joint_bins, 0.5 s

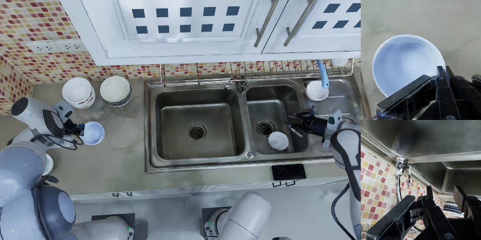R joints 52 -74 -101 -120 -22 123 -106, 431 -574 148, 52 63 -57, -85 48 -24, 37. L joints 3 -5 18 -144 -15 137 33, 425 372 147, 2 -21 -98, 2 98 -21, 6. Camera 58 -53 1210, 35 -2 -93, -6 -100 0

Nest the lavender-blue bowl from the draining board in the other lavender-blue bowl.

147 124 119 159 129 143 142 106 142 151 141 159 123 110 156 1
